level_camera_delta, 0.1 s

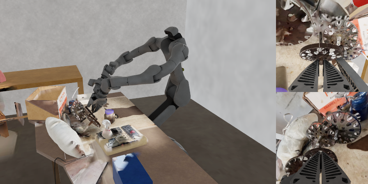R -388 756 1763, -44 73 -52, 1 58 81, 1. L -343 784 1729, -42 81 40, -65 -58 49, 13. Base. Camera 868, 0 34 94, 100 0 0

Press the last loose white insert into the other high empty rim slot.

R498501499500500500501 L500500500500500500487 B500500500
